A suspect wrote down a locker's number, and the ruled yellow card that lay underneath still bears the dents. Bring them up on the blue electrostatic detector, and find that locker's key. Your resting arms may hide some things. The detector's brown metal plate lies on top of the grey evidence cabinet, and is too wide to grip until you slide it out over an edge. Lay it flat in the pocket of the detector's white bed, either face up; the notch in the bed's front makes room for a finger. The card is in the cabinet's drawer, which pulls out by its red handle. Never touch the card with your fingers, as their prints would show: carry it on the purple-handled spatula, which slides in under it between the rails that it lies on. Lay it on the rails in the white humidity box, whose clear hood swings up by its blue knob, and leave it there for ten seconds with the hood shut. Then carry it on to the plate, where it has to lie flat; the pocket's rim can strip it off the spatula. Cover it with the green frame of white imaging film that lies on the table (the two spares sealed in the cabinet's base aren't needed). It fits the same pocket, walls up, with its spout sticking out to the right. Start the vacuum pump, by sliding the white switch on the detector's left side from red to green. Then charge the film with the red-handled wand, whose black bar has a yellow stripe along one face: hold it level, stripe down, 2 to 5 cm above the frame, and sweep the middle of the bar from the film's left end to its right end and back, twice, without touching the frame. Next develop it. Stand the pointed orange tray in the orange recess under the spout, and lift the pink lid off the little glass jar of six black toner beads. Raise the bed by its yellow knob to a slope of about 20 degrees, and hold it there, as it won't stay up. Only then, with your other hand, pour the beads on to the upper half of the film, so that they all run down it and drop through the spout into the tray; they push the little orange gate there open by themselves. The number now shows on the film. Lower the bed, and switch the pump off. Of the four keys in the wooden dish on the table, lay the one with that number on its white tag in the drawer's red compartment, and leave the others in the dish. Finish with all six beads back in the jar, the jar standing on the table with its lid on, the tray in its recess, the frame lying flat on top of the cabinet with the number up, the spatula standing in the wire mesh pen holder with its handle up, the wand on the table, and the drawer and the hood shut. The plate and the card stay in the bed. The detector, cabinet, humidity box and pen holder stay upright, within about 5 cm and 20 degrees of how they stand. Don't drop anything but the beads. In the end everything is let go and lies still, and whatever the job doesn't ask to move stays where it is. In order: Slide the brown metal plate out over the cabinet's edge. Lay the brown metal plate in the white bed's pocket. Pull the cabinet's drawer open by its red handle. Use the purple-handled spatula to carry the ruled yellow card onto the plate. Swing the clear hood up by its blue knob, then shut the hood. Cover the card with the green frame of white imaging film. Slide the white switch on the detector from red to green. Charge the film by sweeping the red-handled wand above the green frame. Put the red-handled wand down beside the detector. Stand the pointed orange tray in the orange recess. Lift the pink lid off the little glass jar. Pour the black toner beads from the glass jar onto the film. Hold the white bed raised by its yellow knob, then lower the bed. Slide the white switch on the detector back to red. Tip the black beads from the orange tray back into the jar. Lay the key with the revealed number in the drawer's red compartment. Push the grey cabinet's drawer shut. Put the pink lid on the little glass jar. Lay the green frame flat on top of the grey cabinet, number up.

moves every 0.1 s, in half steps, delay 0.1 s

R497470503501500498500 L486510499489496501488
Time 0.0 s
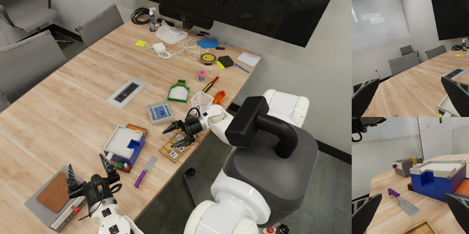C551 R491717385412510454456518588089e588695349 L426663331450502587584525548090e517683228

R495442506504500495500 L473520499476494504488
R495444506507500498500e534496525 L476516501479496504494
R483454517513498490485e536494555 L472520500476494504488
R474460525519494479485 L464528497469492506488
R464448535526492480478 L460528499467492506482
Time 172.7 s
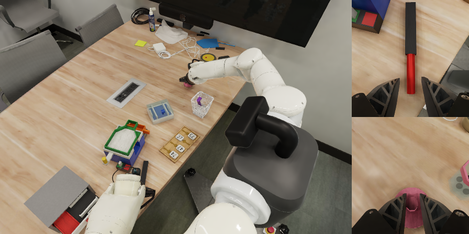C551 R520734504485577561597500524015e576638422 L462729329501594534600502493031e456625242

R500510500
R500510500
R500508500
hold
R500502500500500500527
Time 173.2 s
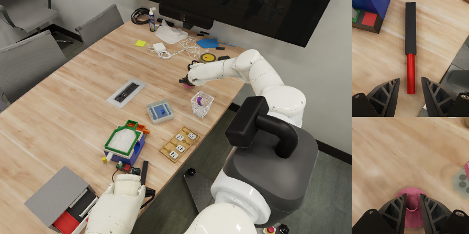C551 R520736504485577562597500524015e575639422 L462729329501594534600502493031e456625242

R501502498500500500527
R501500498500500500521
hold
hold
hold
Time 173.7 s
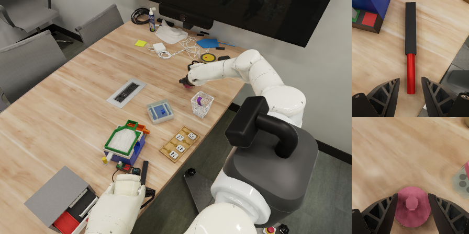C551 R520736504485577562597500524041e576638422 L462729329501594534600502493031e456625242

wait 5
R506470477
R512440453
R506412464
R499400482502498504500
R522422508509500505520
R546456519512502504520
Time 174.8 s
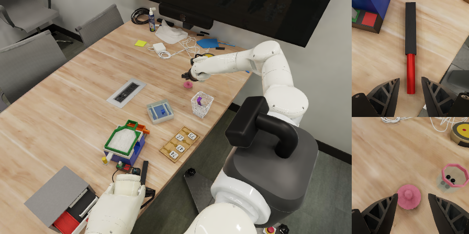C551 R523719498485576563597500524045e590630422 L462729329501594534600502493031e456625242

R553480520509502502511
R553490520509500502514
R558498521509500502513
R563504520507502501507
R544504515
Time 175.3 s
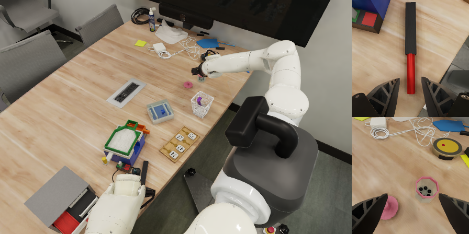C551 R538714504484570570598500522072e601628420 L462729329501594534600502493031e456625242

R524518509503500503500
R513530506
R514536501503500497500
R509526502
R506522502503498500500
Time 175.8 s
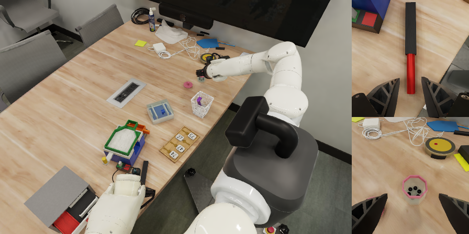C551 R543719506484567572598500521072e602629419 L462729329501594534600502493031e456625242

R506516502
R506516499
R502512501
R502512501
R503512503502500501500
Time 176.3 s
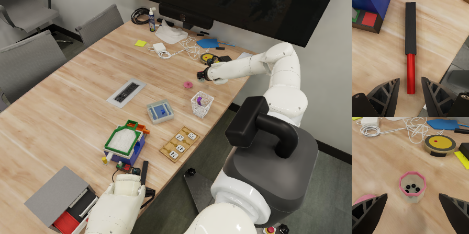C551 R544723506484566573598500522072e601630419 L462729329501594534600502493031e456625242

R504512501
R503510500
hold
hold
hold
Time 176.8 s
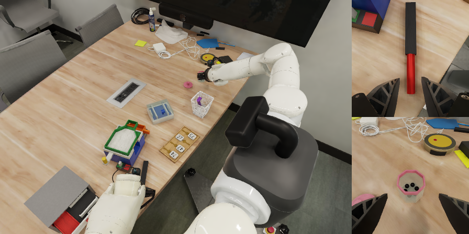C551 R545724507483566574598500522072e599631420 L462729329501594534600502493031e456625242

hold
R495520522
R490538544500502500500
R492542548
R494538542501504498500
R500524526
R496520520
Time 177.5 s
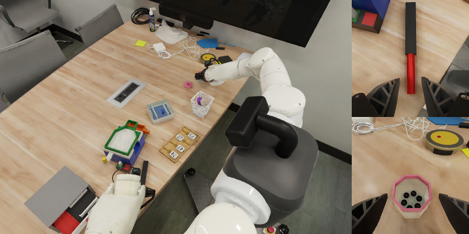C551 R543732516485565574598501520072e588637422 L462729329501594534600502493031e456625242

R500520523
R498518519
R500508510498500499460
R500502503500500500460
R499500502500500500460
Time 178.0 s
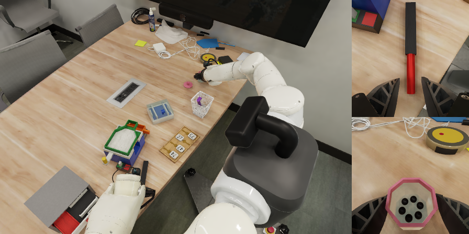C551 R542736520485566574598500520056e582641421 L462729329501594534600502493031e456625242

R500500500500500500460
R498500499500500500460
R498500499500500500460
R498480499
R500460500
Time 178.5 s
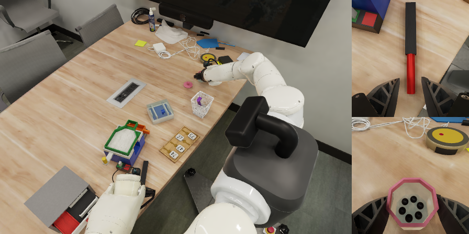C551 R542736520485566574598500520054e582641421 L462729329501594534600502493031e456625242

R502466504
R500488503
hold
hold
hold
R490472490498490496490 L478486508510502498500
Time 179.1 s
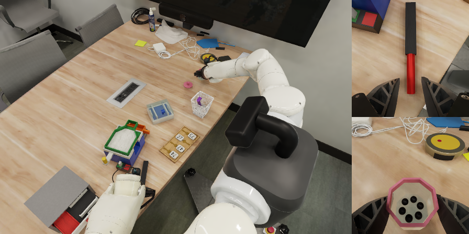C551 R542731520485566574598500520054e586637422 L462729329501594534600502493031e456625242

R482446481496482492490 L458474517521504496500
R478428480498480493490 L439470518524500499500
R484456487500488497490 L464484507513500500500
R484456487500486497490 L462484508514500499506
R482446478496480492490 L455476515521502496506
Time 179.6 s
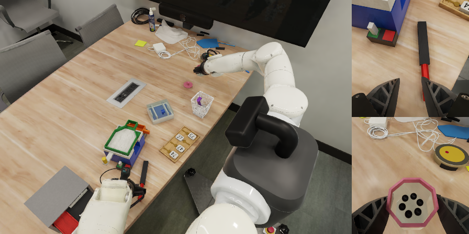C551 R538720515479568570594495533054e593630421 L454724333505588548600500490032e458624237

R477428481498480493490 L437472514524502499500
R480452489498488499490 L461482510514500499500
R480454486498488499490 L458480510514500499500
R479448475498480493490 L452470518523504498500e505514491
R469434475499478494490 L441470516524502499500e503516493
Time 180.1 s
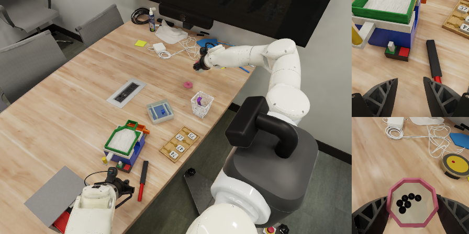C551 R535708510474572564587490548054e600626420 L444718337509577563599499487037e460624235

R465440470498478496490 L439472518525500497505
R461444463498478496490 L435468520528502497505
R465454467498480496490 L443474516523500498500
R459462462500480497490 L443474516523500498500
R455470454501480496490 L442468520525502497500
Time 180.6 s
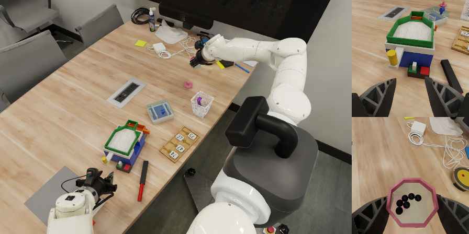C551 R527696502467575557576486564054e605624418 L430709342512560579599499485041e459627236

R457476455498480496490 L442474515523502498500
R457482455500482497490 L468488508511500499500
R452488451501482498490 L487500500
R450492444500480497490 L500500500
R450494444500480497490
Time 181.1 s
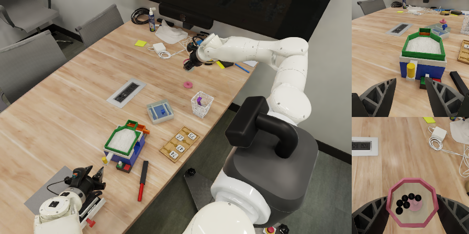C551 R516692489461577550563483576054e605623418 L421705345514550585599500484041e457629240

R447496444500480497490
R448498443500482497490
R466496465501488498490
R468496466501488498490
R460496455500484497490
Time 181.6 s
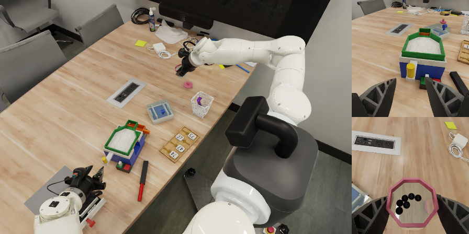C551 R506692477456578544551481584054e603622419 L421705345514550586599500484041e457629240

R447496442500480497490
R466496465501488498490
R468498464501488498490
R458498453501486498490
R448498440501482498490
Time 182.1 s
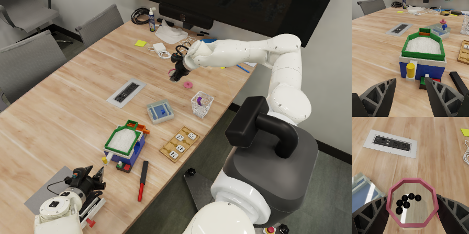C551 R496691467453579539540480589054e599621420 L422705345514550586599500484041e457629240

R469500465500488500490
R471500466501488498490
R460500455501484498490
R450498441501480498490
R469498465500488500490
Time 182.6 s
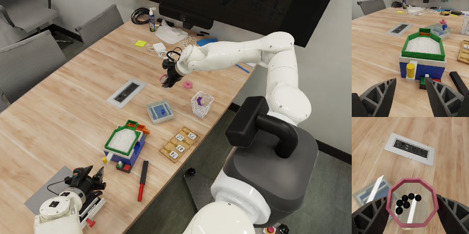C551 R486691455449580533527479594054e593620422 L422705345514550586599500484041e457629240

R468498464500488500490
R458500453503484500490
R448500440503480500490
R470500463500488500490
R470498463500488500490
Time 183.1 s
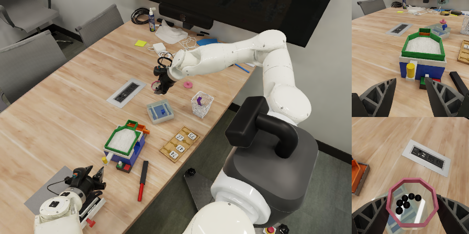C551 R476691444446580527515477596054e586619423 L422705345514550586599500484041e457629240

R458498453502484501490
R447498442502480501490
R469500465502490501490
R470498468502490501490
R460500455503484500490e463484498
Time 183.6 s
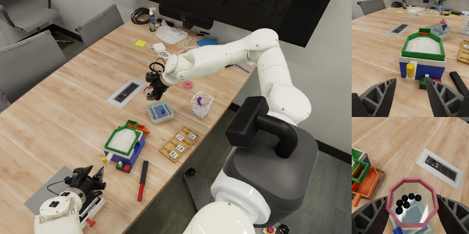C551 R468691434443579521504476597054e578618423 L422705345514550586599500484041e457629240

R451498443502480501490e454482496
R453498447504478501490
R452498448504476501490
R460498457503482503490
R461498459505478504490
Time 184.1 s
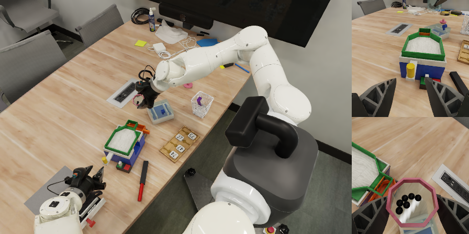C551 R456691420439578513486474595054e568615422 L422705345514550586599500484041e457629240

R456500449505470504490
R472500467503482503490
R478500477505482504490
R471500469506474505490
R479500475503482503490
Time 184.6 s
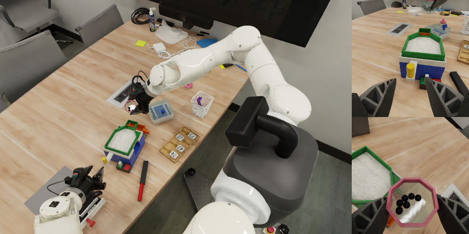C551 R448691411435576502467469589054e562615421 L422705345514550586599500484041e457629240

R481498482505482504490
R478498480505478507490
R479498478503478505490
R490500490503488503490
R492500494503492503490
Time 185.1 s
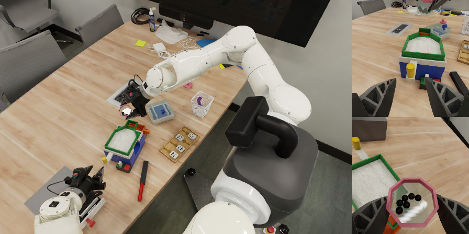C551 R443691405433573493453465581054e558614420 L422705345514550586599500484041e457629240

R489498488503490503490
R489498488502490501490
R489498491502490501490
R492498494503492503490
R493498492503492503490
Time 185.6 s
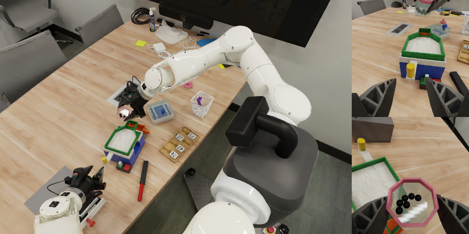C551 R441691402432573489447462576054e556614419 L422705345514550586599500484041e457629240

R492498491500492503490
R491498492500494503490
R496500499
hold
hold
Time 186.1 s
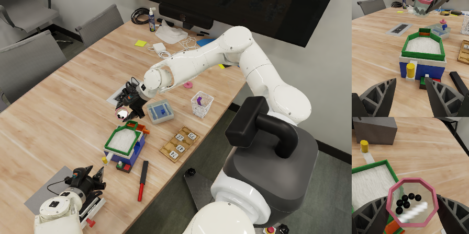C551 R439691401432572487444460573054e555614419 L422705345514550586599500484041e457630241

hold
L504516524
L507530549
L512532556
L508530550
L506526543
L507522539
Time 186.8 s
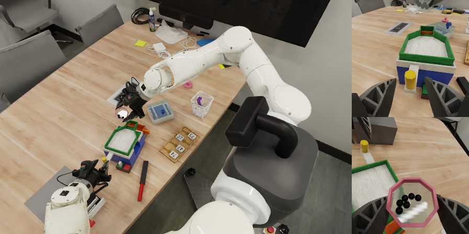C551 R439691401432572486444460573054e555614419 L423712356514550586599500484041e454633249

L501512521500500500460
L499504507500500500460
L497500500502500501473
L500500500500500500483
L500500500500500500483
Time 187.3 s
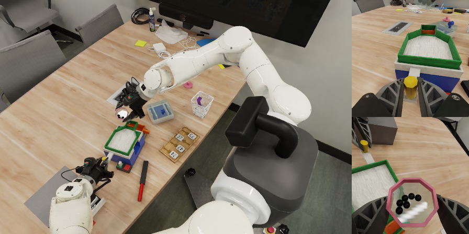C551 R439691401432572486444460573054e555614419 L424714360514550586599500484018e453634253

L500500500500500500483
L500486503492500504490
L501474506485500506490
L504462508484502507490
L502462510484502507490
L504462511484502507490e500478497
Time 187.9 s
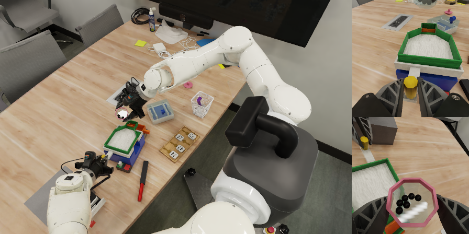C551 R439691401432572486444460573054e555614419 L424710360512559580599501484018e453629253

L504464511484500507490e500480500
L504462514484500507490
L505462517484502507490
L505462517484502507490
L506464518484502507490
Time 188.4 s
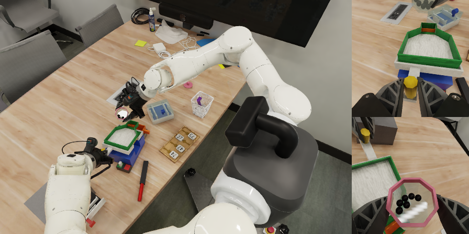C551 R439691401432572486444460573054e555614419 L425702363508573568599504484018e453623254

L503476513491502505490
L501488508
L500496503
L500496503
L500496503
L500496503
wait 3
R490500471
R477500443
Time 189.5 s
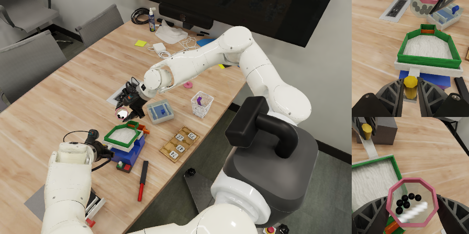C551 R439691401431572487444460573054e554614419 L426698364507577564598506482018e452620257

R473500429
R482500452
R490500477513494503490
R493498489527488509490
R495498491532484511490
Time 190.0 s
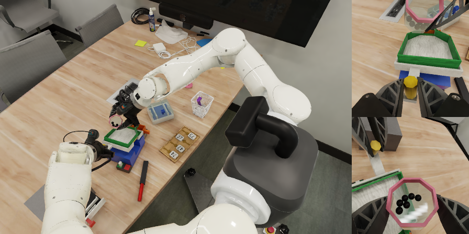C551 R434691390430571489443455569054e548614416 L426698364507577564598506482018e452620257

R497500495534486509490
R497500497534486509490
R495498496532484511490
R497500497532486511490
R498500496531486512490
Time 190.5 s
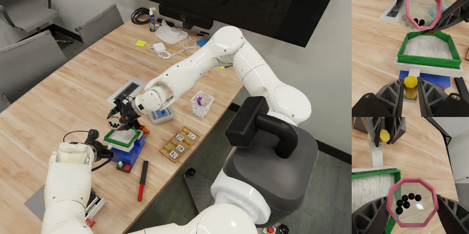C551 R433690390424565500441432543054e545611414 L426698364507577564598506482018e452620257

R498502493531486515490
R499504494531486515490
R500506490530484514490
R501508493531486515490
R501508493529486515490
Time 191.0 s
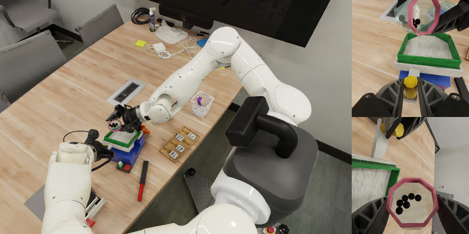C551 R431690389415553507449415514054e543611413 L426698364507577564598506482018e452620257

R503510490527486514490
R503506493526488516490
R503508490521488515490e493522499
R502508491520490514490e494524501
R502508494521490515490
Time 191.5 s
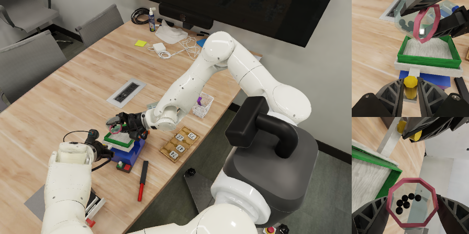C551 R431691387408538507461409488054e540614411 L426698364507577564598506482018e452620257

R502504494521490515490
R504506495520492514490
R502502494519492515490
R505502494519494515490
R504498495517496517490
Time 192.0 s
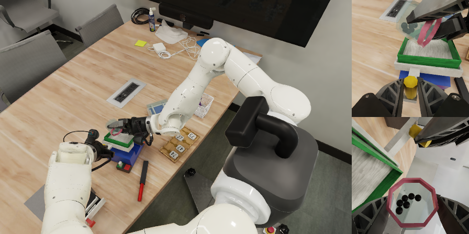C551 R432692386403524505476408468054e537619411 L426698364507577564598506482018e452620257

R503498493516496515490
R505498494517498514490
R505498494517496514490
R505498494516496515490
R505498494517498517490
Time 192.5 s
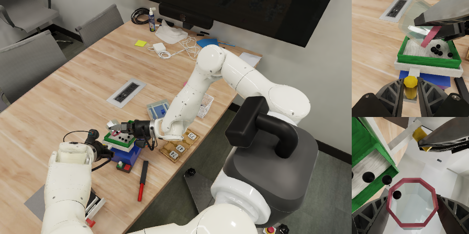C551 R433690384401509505490412454054e535624410 L426698364507577564598506482018e452620257

R505498491517496517490
R503498493517496514490
R504500498509498508490
hold
hold
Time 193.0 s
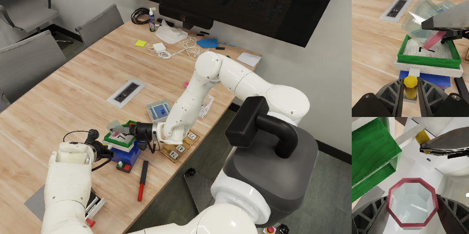C551 R434690383400498503500417444054e534629408 L426698364507577564598506482018e452620257

hold
hold
hold
hold
hold
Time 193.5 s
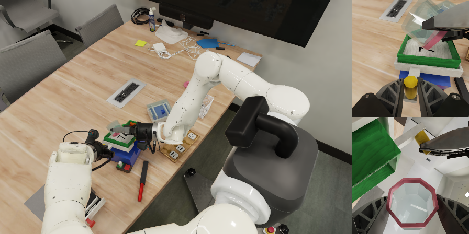C551 R434690383400497503501417444054e534629409 L426698364507577564598506482018e452620257

hold
hold
hold
hold
hold
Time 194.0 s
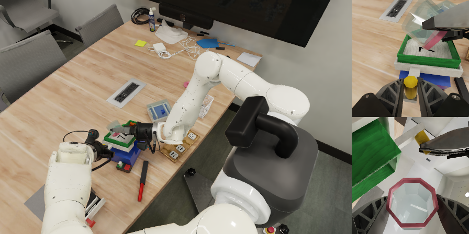C551 R434690383400497503501417444054e534629409 L426698364507577564598506482018e452620257

hold
hold
hold
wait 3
R497498503489504491490
R494496508478506480490
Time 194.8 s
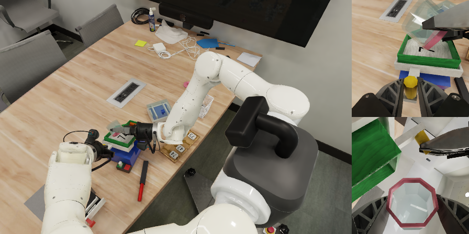C551 R434690383400499503499417445054e535628409 L426698364507577564598506482018e452620257

R492490507472506477490
R492486507472508477490
R493490505472508477490
R492486504474506479490
R497490507474506479490
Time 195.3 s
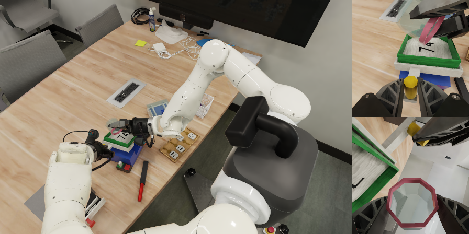C551 R432690386403522508477408467054e538619411 L426698364507577564598506482018e452620257

R498488509472508480490
R506490518470510486490
R512492523468512492490
R522498530467516494490
R523498529467516496490
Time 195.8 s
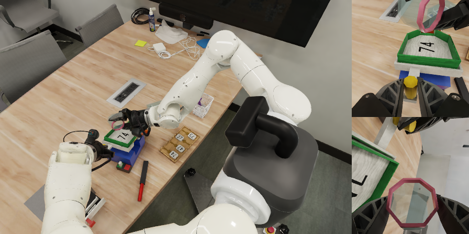C551 R434689391407537509463407495054e545614414 L426698364507577564598506482018e452620257

R526500534467516496490
R530500539467516496490
R535498549470514496490
R538500554470514496490
R525498536481510498490
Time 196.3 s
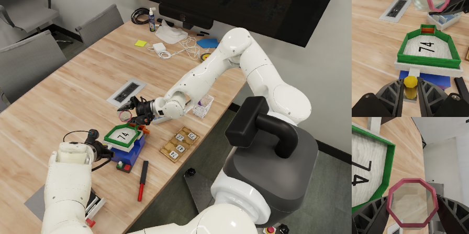C551 R442689403410543511461412527054e558615420 L426698364507577564598506482018e452620257

R525498533486508499490
R533496542480510499490
R535498552481512498490
R534498548483508499490
R537498553483508499490
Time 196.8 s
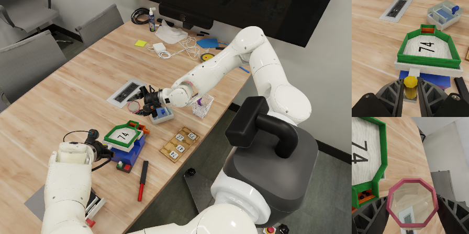C551 R450689414412546512463418545054e570616422 L426698364507577564598506482018e452620257

R542498562481512498490
R522496536488508498490
R522496536490508500490
R532498546484508500490
R539498563483512499490
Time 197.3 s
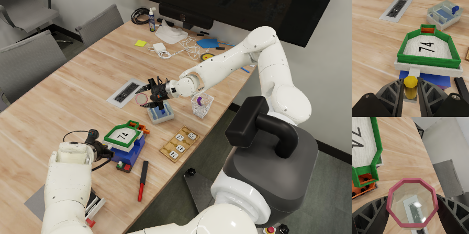C551 R458689426414549512466426558054e580616423 L426698364507577564598506482018e452620257

R524498537490508500490
R522496536489506501490
R532498546483508499490
R541498564483514499490
R522494536490508500490
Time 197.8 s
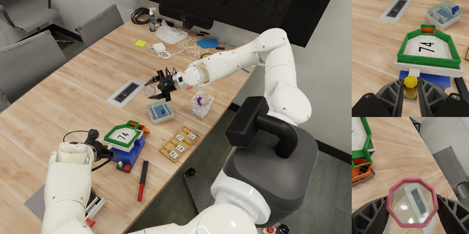C551 R467689439415552513471435570054e590618422 L426698364507577564598506482018e452620257

R522496536490506500490
R529496547484508500490
R538496564484514500490
R522494536492508501490
R521494535489506501490
